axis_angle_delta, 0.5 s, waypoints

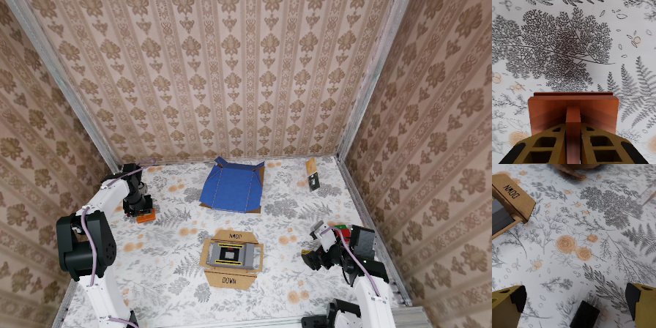R 222 -277 129, 62 44 -65, 59 -80 3, 80. L 417 347 85, 12 7 -99, 22 -97 -4, 9. Camera -89 -35 896, 67 -4 -74, -7 -100 -1

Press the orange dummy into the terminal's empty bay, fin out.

right position: -3.5 9.4 -0.7; rotation: 0.15 0.02 0.99 20.1; gripper: 8.0
left position: -6.6 -12.8 3.1; rotation: 0.29 0.33 -0.90 8.8; gripper: 0.0
